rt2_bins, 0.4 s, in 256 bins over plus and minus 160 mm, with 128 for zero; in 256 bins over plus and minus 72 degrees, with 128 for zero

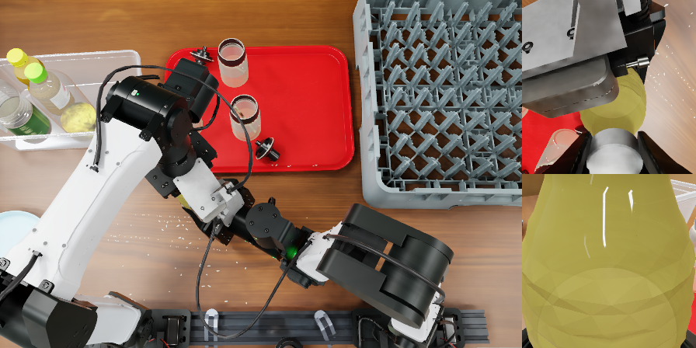R 235 134 93, 51 83 -23, 85 -53 0, 64. L 237 136 196, -3 -1 -100, -67 74 1, 30. Camera 18 5 889, 31 1 -95, -1 -100 -2

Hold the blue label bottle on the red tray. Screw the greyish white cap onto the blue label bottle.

0 128 128 128 128 128 128 194 128 128 128 128 128 128 179
